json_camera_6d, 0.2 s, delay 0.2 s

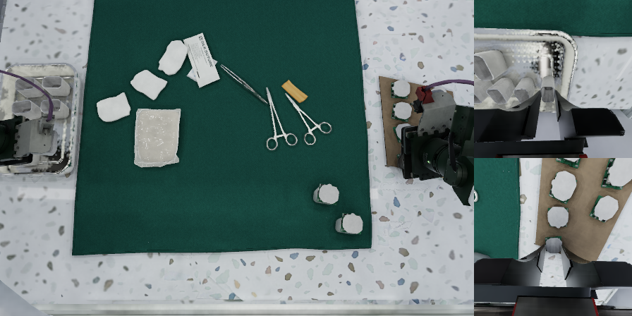R 353 2 840, -8 -26 96, 98 -18 4, 34. L -437 -7 832, 29 22 93, 6 97 -24, 28. Camera 843, -2 -24 -97
{"right": {"position": [0.353, 0.002, 0.840], "rotation": [-0.160, -0.950, -0.267, 0.984, -0.175, 0.035], "gripper": 0.034}, "left": {"position": [-0.437, -0.007, 0.832], "rotation": [0.955, -0.123, -0.269, 0.056, 0.968, -0.243], "gripper": 0.028}}

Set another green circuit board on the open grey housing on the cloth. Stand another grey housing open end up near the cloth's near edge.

{"right": {"position": [0.352, -0.006, 0.805], "rotation": [-0.160, -0.947, -0.278, 0.984, -0.176, 0.033], "gripper": 0.023}, "left": {"position": [-0.437, -0.018, 0.774], "rotation": [0.953, -0.128, -0.273, 0.055, 0.964, -0.258], "gripper": 0.015}}
